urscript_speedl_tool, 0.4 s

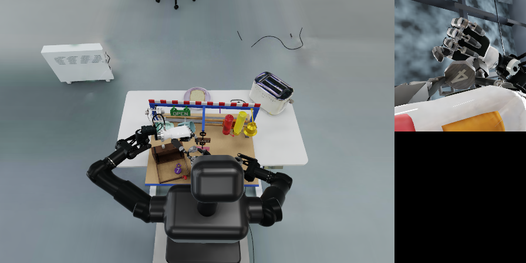R -19 984 471, -48 -73 48, -86 49 -12, 40, tips -45 114 189, -51 181 199, -51 123 149, -71 125 142, -93 128 136. L -27 978 482, 59 51 -63, 77 -10 64, 61, tips -1 124 174, 2 205 183, 17 140 131, 32 150 122, 53 158 115. Camera 1299, 0 86 51, 100 0 0

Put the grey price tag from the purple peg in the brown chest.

speedl(in_tool([0.000, 0.000, 0.000, 0.00, 0.00, 0.00]), a=5) # right
rq_move(255) # right
set_thumb([0.000, 0.000, 0.000]) # right
set_index([0.000, 0.000, 0.000]) # right
set_middle([0.000, 0.000, 0.000]) # right
set_ring([0.000, 0.000, 0.000]) # right
set_little([0.000, 0.000, 0.000]) # right
speedl(in_tool([0.000, 0.000, 0.010, 0.00, -0.01, 0.00]), a=5) # left
rq_move(71) # left
set_thumb([0.000, 0.000, 0.000]) # left
set_index([0.000, 0.000, 0.000]) # left
set_middle([0.000, 0.000, 0.000]) # left
set_ring([0.000, 0.000, 0.000]) # left
set_little([0.000, 0.000, 0.000]) # left
